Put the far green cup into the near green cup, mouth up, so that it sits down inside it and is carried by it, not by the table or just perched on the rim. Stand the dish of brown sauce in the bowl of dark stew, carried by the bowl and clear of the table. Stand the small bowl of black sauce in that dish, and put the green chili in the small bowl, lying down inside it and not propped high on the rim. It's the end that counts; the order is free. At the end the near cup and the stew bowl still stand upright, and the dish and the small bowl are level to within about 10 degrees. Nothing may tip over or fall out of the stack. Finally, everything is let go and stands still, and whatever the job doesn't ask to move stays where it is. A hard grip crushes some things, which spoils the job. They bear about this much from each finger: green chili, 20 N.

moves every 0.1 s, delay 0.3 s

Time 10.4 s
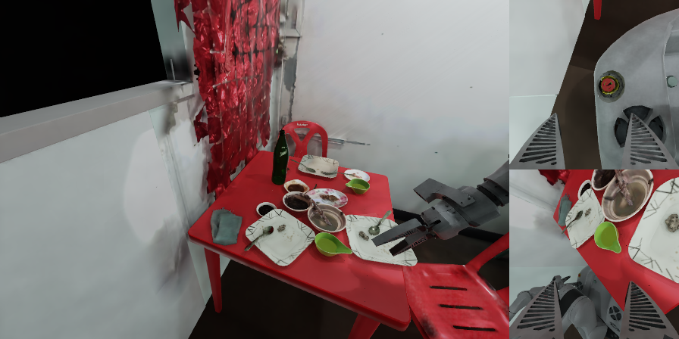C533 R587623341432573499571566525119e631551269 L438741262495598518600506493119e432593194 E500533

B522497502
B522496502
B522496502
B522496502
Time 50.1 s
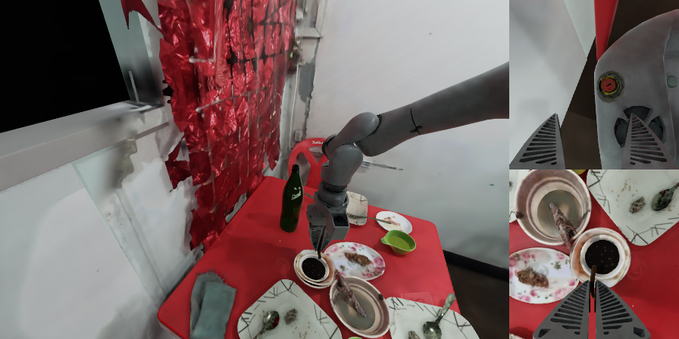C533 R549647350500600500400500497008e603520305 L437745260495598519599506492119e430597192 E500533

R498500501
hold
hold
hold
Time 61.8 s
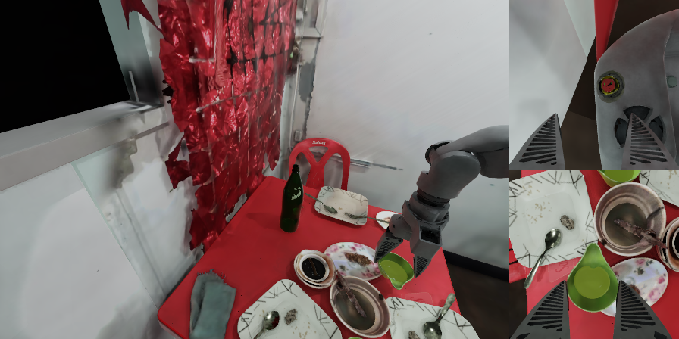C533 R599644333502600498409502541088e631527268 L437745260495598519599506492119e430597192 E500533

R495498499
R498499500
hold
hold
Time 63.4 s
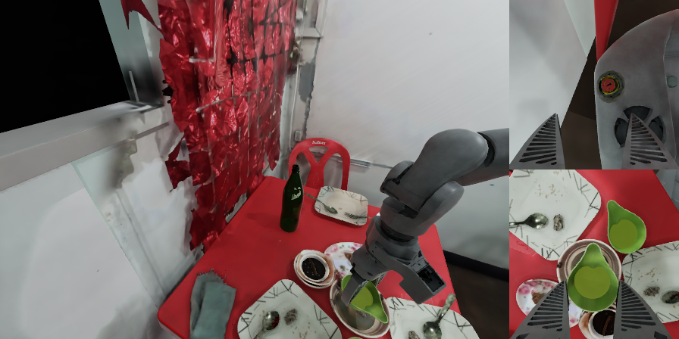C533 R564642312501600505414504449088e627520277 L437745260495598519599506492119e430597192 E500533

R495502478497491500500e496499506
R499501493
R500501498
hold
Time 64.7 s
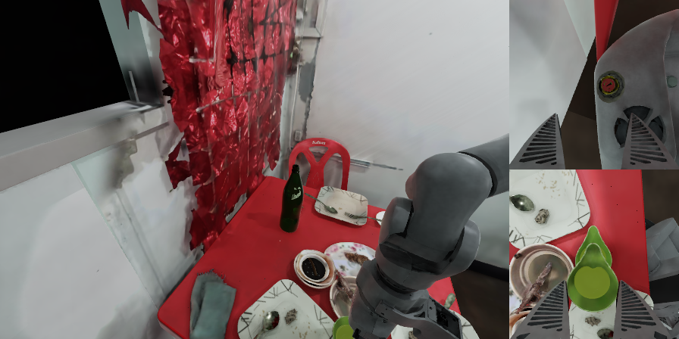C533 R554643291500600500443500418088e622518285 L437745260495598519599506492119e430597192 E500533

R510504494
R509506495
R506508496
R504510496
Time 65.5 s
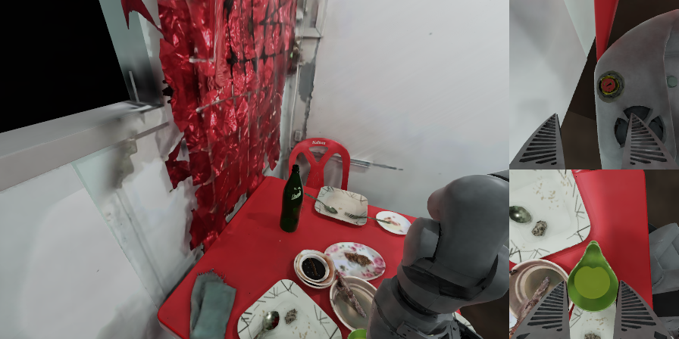C533 R560648286500600501444500417088e628523277 L437745260495598519599506492119e430597192 E500533

R500506501
R500506501
R499505500
R499503500
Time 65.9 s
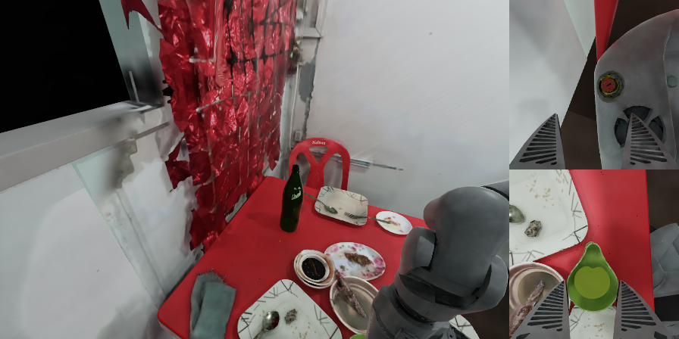C533 R561651285500600500444500417088e628528276 L437745260495598519599506492119e430597192 E500533

Re502504497
R499500500500501501514e502504496
R500501498500501500509
R500494500
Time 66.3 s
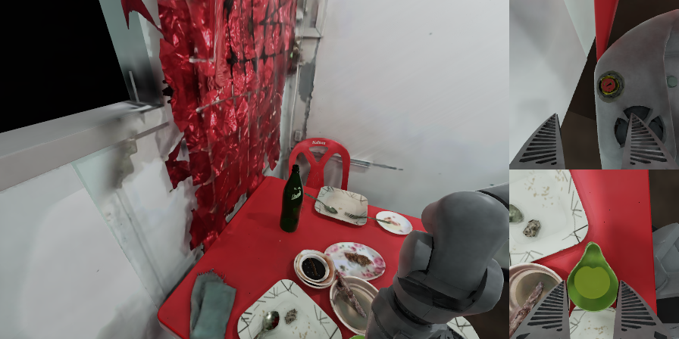C533 R560653285500600500444500417088e628528277 L437745260495598519599506492119e430597192 E500533

R499487500
R500490502
R500490503
R500487501
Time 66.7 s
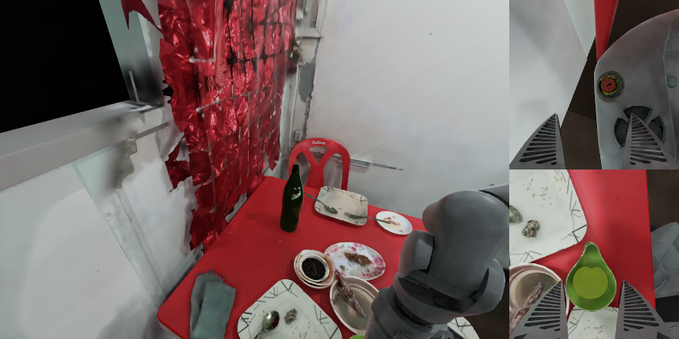C533 R560652285500600500443500418097e628529276 L437745260495598519599506492119e430597192 E500533

R500484501
R501487502
R500493502
R500497501
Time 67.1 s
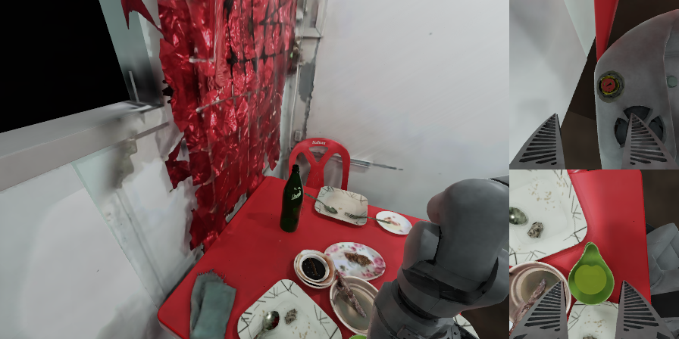C533 R560647285500600500443500418097e628526275 L437745260495598519599506492119e430597192 E500533

hold
hold
hold
hold
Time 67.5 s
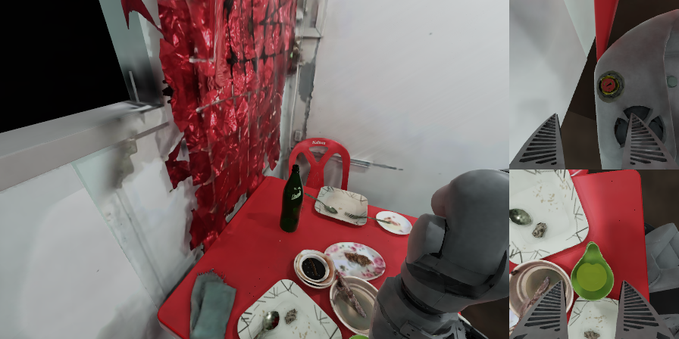C533 R560645286500600500443500418097e629525274 L437745260495598519599506492119e430597192 E500533

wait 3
R501490500e501496496
R501466501e502484490
R500448503e502475486
R499454506e502478487
R499477509503499500500e501489494
R499493506
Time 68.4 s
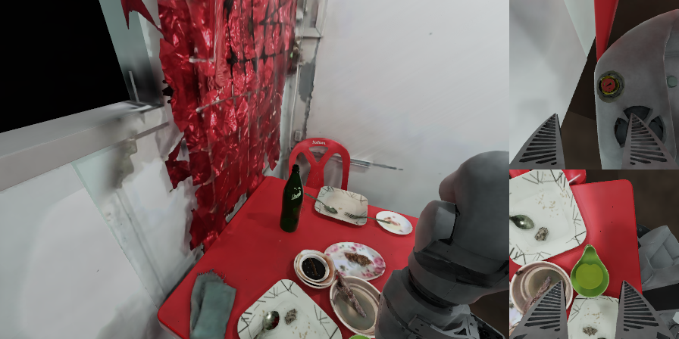C533 R561636283500600498442498418097e629522272 L437745260495598519599506492119e430597192 E500533

R500499502
hold
R500500502
R500500502
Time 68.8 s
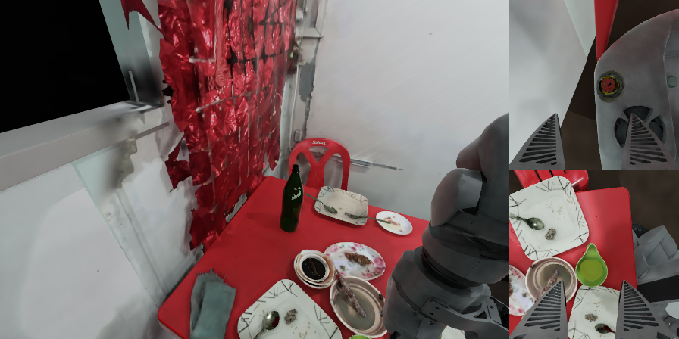C533 R560628285500600500443500418097e630517269 L437745260495598519599506492119e430597192 E500533

R500500502
hold
hold
hold
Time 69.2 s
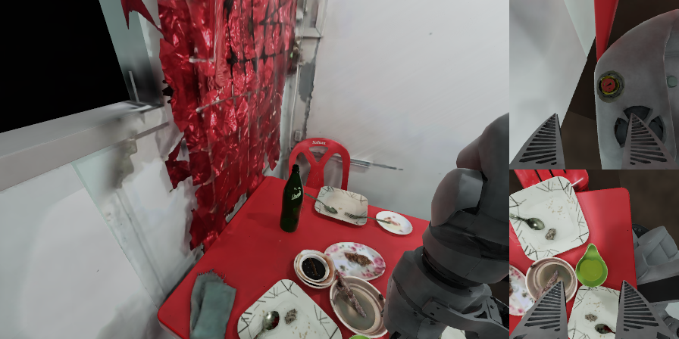C533 R560628285500600500443500418097e630517269 L437745260495598519599506492119e430597192 E500533

hold
hold
hold
hold
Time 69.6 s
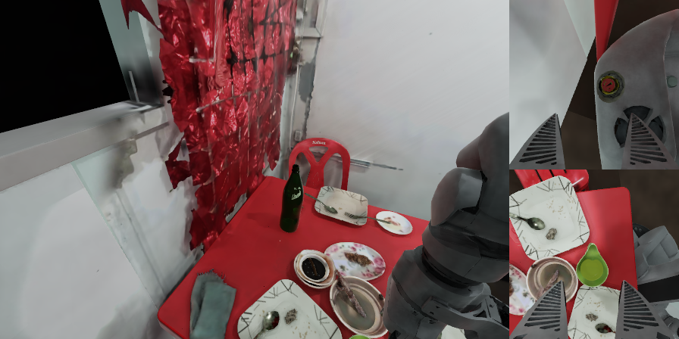C533 R560628285500600500443500418097e630517269 L437745260495598519599506492119e430597192 E500533

hold
hold
hold
hold
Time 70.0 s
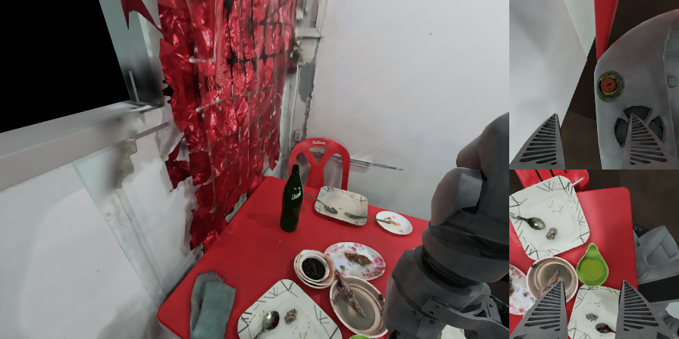C533 R560628285500600500443500418097e630517269 L437745260495598519599506492119e430597192 E500533

done
